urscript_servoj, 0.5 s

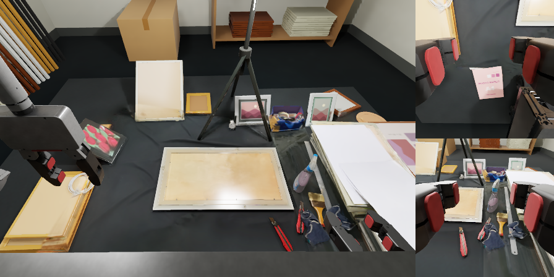R joints 20 -108 94 113 -36 30 -158, 358 -443 344, 93 0 -37, 1 -100 2, 106. L joints -143 -69 125 -104 -58 133 -55, 481 430 378, -4 2 -100, -2 -100 -2, 106. Torso joints 39. Base. Camera 137 1 964, 67 -1 -75, 0 -100 0
servoj([0.3439, -1.8851, 1.6453, 1.9786, -0.6276, 0.5168, -2.7649]) # right
rq_move(0) # right
servoj([-2.4966, -1.2034, 2.1768, -1.8110, -1.0119, 2.3293, -0.9620]) # left
rq_move(0) # left
set_torso([0.039])
set_base([0.000, 0.000, 0.0000])

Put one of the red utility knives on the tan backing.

set_base([0.025, 0.004, 0.0142])
